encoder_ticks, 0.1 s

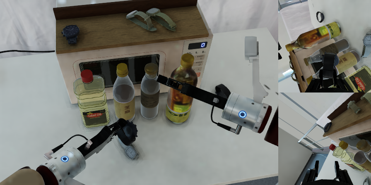R joints 64 61 -79 -111 126 -3 4, 523 -46 302, 64 76 -6, 42 -42 -80, 38. L joints -62 65 84 -113 37 -1 -7, 492 75 178, 62 -70 -36, -1 45 -89, 22. Camera 110 90 833, 59 -11 -80, -18 -98 0
2773,2747,1153,783,3483,2015,2099,38,1347,2791,3003,764,2474,2037,1971,22

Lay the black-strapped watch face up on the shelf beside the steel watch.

2728,2754,1143,755,3496,1968,2130,39,1368,2796,3002,781,2475,2036,2044,0
